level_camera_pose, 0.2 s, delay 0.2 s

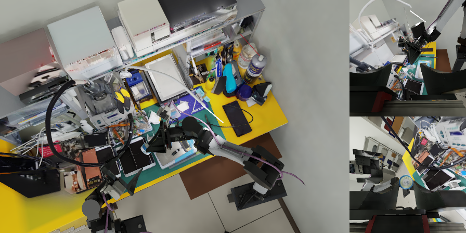R -108 1251 233, -99 10 -12, 1 81 59, 42. L -164 1168 160, 70 -14 70, 70 32 -64, 87. Camera 1463, -1 96 27, 100 1 0
R473813308401510488501581559042 L459792290570486570570532436087

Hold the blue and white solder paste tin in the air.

R477805307401494491491593536000 L468801297572487569568533435087
